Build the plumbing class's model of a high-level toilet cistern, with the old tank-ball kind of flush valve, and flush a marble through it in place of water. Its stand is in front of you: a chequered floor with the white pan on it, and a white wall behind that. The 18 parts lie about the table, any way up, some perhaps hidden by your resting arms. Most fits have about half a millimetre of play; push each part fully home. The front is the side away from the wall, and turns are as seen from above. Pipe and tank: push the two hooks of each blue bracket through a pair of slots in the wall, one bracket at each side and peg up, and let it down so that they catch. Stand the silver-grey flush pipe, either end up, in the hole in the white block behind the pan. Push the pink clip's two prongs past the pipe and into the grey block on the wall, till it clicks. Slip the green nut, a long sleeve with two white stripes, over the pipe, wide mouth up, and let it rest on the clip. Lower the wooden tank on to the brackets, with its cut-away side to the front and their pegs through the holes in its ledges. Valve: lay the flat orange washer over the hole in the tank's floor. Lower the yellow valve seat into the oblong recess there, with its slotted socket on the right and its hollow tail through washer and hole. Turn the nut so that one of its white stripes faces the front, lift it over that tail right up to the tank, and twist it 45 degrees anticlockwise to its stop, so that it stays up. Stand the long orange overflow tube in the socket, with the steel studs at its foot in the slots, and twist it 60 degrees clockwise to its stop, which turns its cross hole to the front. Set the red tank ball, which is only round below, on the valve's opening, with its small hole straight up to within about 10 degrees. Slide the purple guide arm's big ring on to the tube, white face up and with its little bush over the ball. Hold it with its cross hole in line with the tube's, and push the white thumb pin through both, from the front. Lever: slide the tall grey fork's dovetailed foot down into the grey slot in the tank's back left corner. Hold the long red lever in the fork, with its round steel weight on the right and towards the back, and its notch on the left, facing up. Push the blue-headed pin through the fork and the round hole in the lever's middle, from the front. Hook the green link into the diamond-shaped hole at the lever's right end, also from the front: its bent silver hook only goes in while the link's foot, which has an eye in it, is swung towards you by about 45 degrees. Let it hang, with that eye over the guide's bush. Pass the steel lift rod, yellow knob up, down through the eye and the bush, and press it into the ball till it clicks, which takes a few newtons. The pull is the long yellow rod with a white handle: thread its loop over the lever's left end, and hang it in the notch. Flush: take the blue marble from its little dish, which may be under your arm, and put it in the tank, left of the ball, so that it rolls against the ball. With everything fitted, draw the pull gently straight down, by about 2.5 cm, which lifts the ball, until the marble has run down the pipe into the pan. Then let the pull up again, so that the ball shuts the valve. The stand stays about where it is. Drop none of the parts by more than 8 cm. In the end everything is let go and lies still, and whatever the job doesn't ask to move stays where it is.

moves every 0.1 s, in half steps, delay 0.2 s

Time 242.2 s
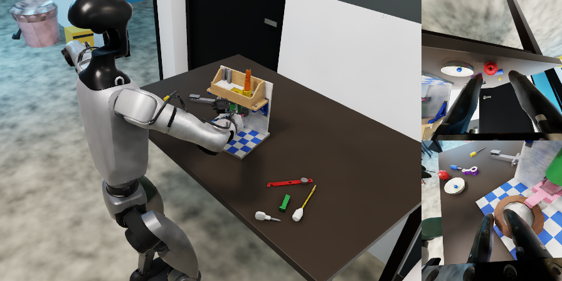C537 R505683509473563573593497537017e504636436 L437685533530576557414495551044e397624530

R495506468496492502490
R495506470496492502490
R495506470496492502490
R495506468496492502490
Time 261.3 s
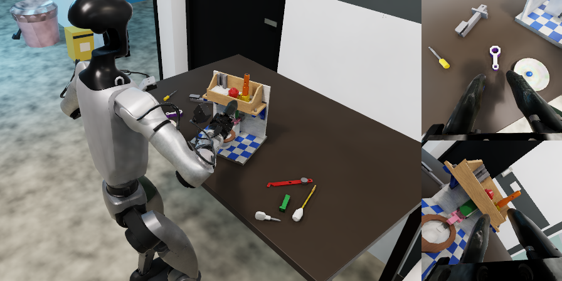C537 R519651495541486590532410471031e494640411 L455687547571567520527499404036e393656507

L510510504502504500500
L522522507502506500500
L529530511
L527534511
L522532507
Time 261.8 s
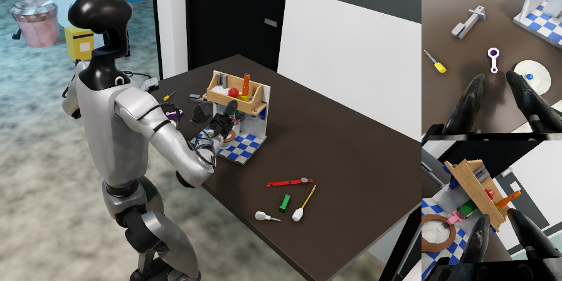C537 R519651495541486590532410471031e494640411 L458689548573566518525499403036e395657508

L520528505
L514520505
L512514503
L506508502
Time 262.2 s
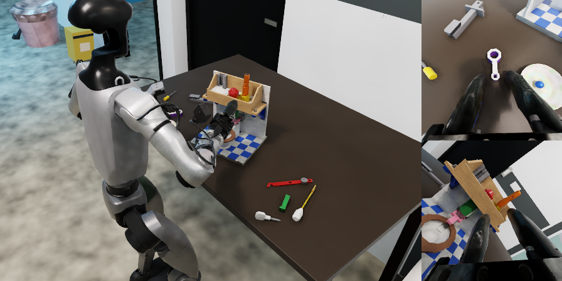C537 R519651495541486590532410471031e494640411 L462694549572567518524499403036e398658509

L504504502
hold
hold
hold
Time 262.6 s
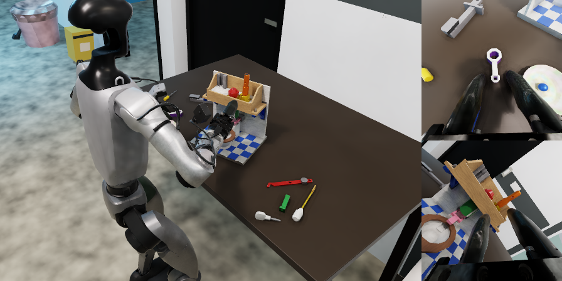C537 R519651495541486590532410471031e494640411 L463695549572567518524499403036e399659510

hold
hold
L500500502502500500464
L500500500500500500464
L500500500500500500479
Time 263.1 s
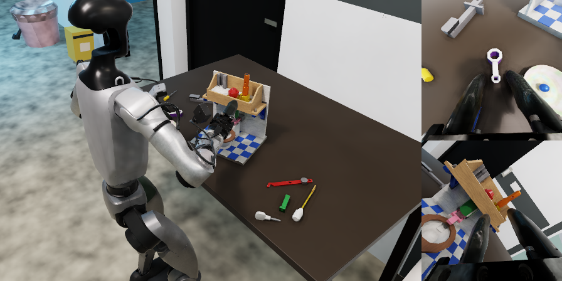C537 R519651495541486590532410471031e494640411 L463695549572567518525500403036e400659510

L500502500500500500487
L500502500500500500487
L500500500500500500487
hold
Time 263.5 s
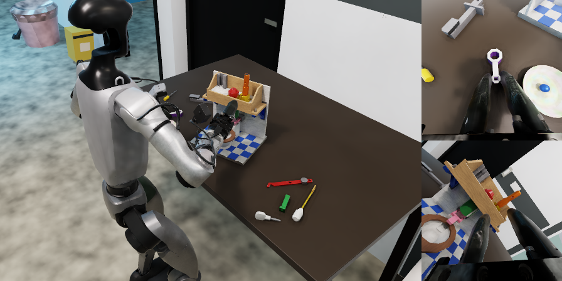C537 R519651495541486590532410471031e494640411 L464695549572567518524500403013e400659510

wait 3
R510502494509508514500 L500488500
R517504485515518527500 L500476500
R535512466526532547500 L500450500
R544518454535542559500 L500430502
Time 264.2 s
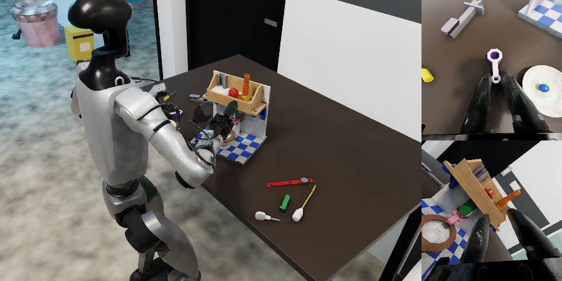C537 R519651494542486590533410470031e494640411 L464695549572567518525500403013e400659510

R551528436537548564500 L506420492496514502490
R551536424537552564500 L509420482490526508490
R546546408537554562500 L520406461480540509490
R540554400537556560500 L531394443472548507490
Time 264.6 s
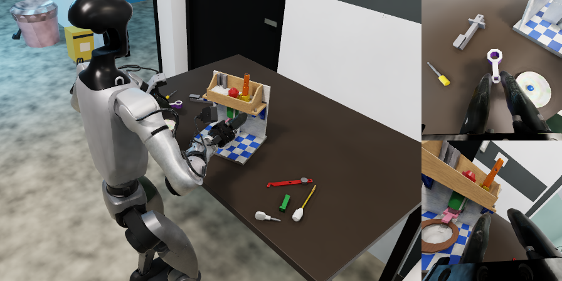C537 R527656484570490571550435442031e487646408 L464683549571569515520501402013e400655515

R527562385535560559500 L545388430468548499490
R517566377535560557500 L551394428464546496490
R500570370532562553500e429508473 L559400429463542490490
R492568368530562549500e427504477 L563402435467540487490
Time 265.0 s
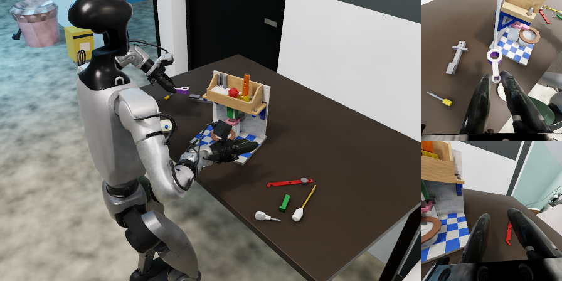C537 R533668465591510540542467415031e477649404 L472662541571569486491489401013e406644529

R476564367528560543500 L567406437471540487490
R466560365526558537500 L571408439475540487490
R459548386521552531500 L577414438484538491490
R460538404517544525500 L583416438492536490490
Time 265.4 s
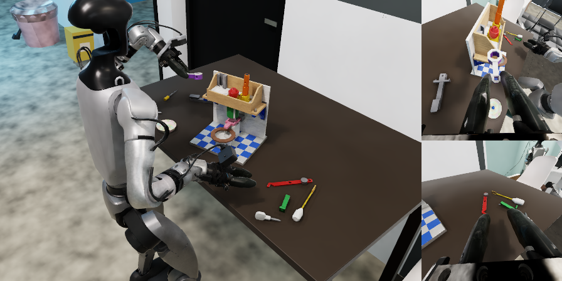C537 R530681440594534507511491401031e465649400 L485642529570557457464477410013e421634535

R488530445511526514500 L589426440506530496490
R515524475506510506500 L596436446516524497490e595412470
R516520493 L602458459530512503490
R502512496 L605476475538500504490
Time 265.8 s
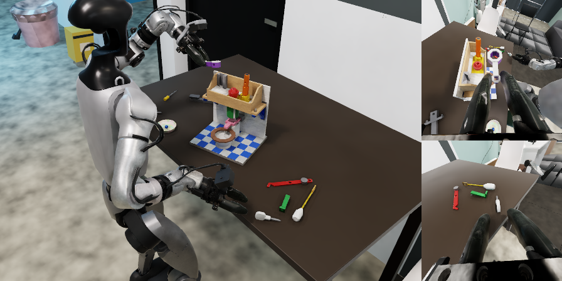C537 R526686425588546489488499401031e458647397 L501626516561552440442478421013e439623534

R494508498 L590502502540488508490
R494506500 L571512531540478506490
R494506500 L539526532526482503490
R494506500 L517532519514490499490
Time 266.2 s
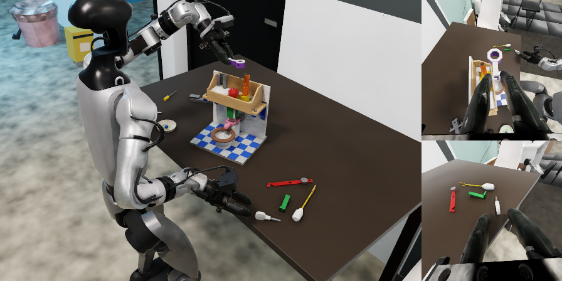C537 R528688424588546488487500401031e460648398 L518623510558566452441493420013e454610525

R494504500 L504516508
R496504500 L502496502
R498502502 L502486502
L502486500
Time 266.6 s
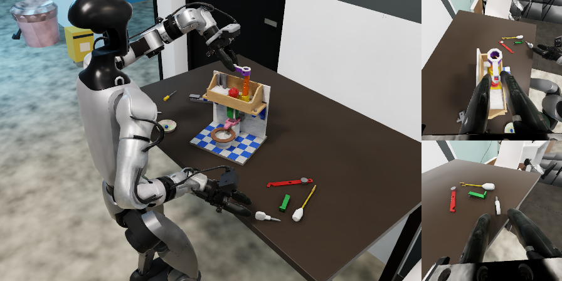C537 R528688424588546489487500401031e460648398 L521629513558571461445499416013e456610523

L502486500
L502486500
L502488500
L502492500
L500496500
L500496500
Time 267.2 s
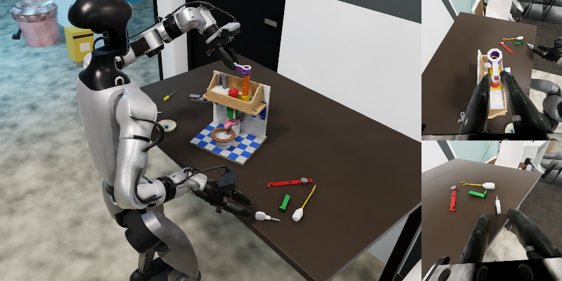C537 R528688424588547489488500401031e460648398 L521628513559571462446500416013e456610523

hold
hold
hold
hold
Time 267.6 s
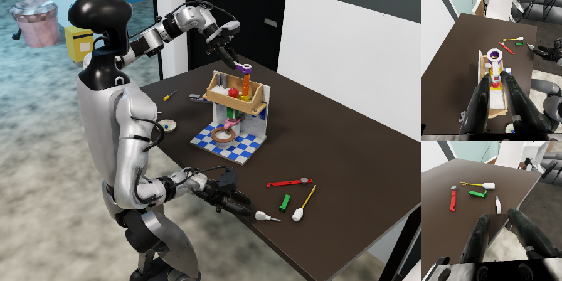C537 R528688424588547489488500401031e460648398 L522627513560570462446501416013e456610523

R510510496500502500500
R520518493
R530524489
R538520488
R536518488
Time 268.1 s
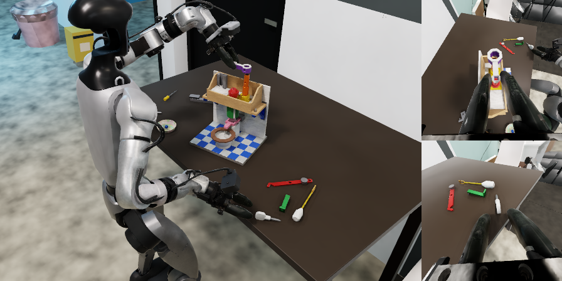C537 R530690424587547489488499401031e461649399 L522627513560570462446501416013e456610523

R530516489
R522512489
R516506491
R510502494
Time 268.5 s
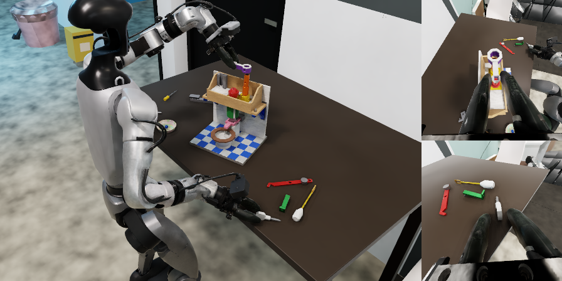C537 R535694423587547489488499401031e464650401 L522627513560570462446501416013e456610523

R508498496
R506496496
R506496496
R504496496
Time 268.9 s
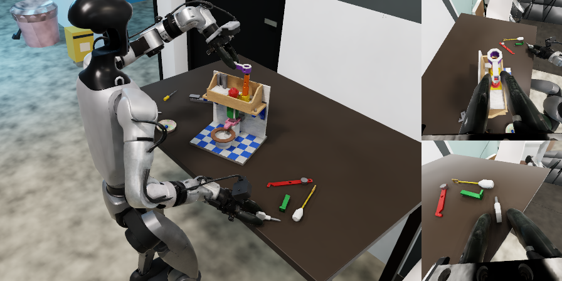C537 R536695422587548488487499401031e465651401 L522627513560570462446501416013e456610523

R504496496
R504496498
hold
R502500498500502498470
R502500500500502498470
R500500500500500500484
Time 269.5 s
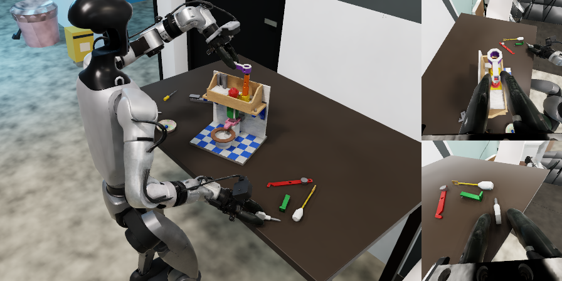C537 R536694422587547488487499401024e465651402 L522627513560570462446501416013e456610523

R500498502500500500494
R500498502500500500494
R500500500500500500494
hold
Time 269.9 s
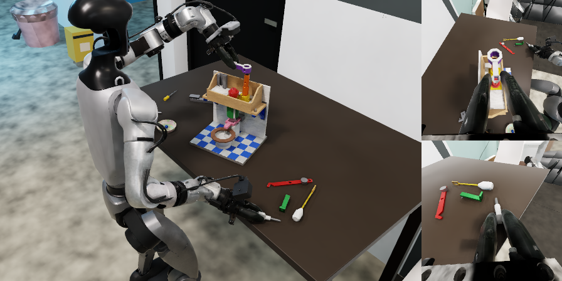C537 R537694422587547488486500401008e465651402 L522627513560570462446501416013e456610523

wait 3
R500488500
R500476500
R500452500
R500434500
R507444532512494503494
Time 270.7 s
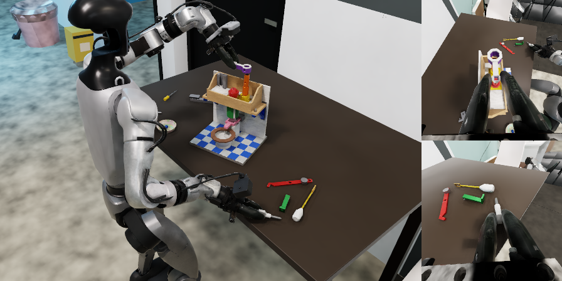C537 R537691422588547488487500401008e465650401 L522627513560570462446501416013e456610523

R513462563522488507494
R515464601535478512494
R514452626541468514494
R500438638543460512494
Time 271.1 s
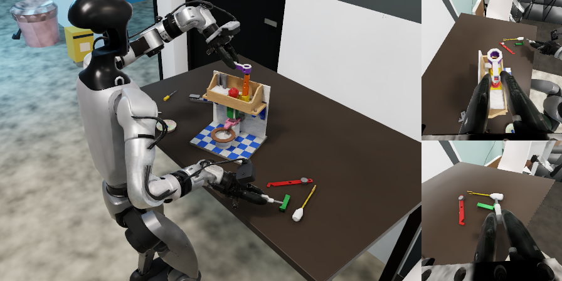C537 R539682430587549497492508401008e469647398 L522627513560570462446501416013e456610523

R488432639540454510494
R472420633538450504494
R464412628534448502494
R449406618532444499494
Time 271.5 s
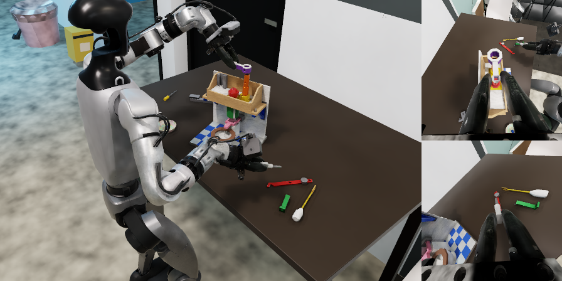C537 R539671453581551529514532406008e477646401 L522627513560570462446501416013e456610523

R437402613530442495494
R420400600526438489494e527490511
R412396592523436485494
R413410570517442483494
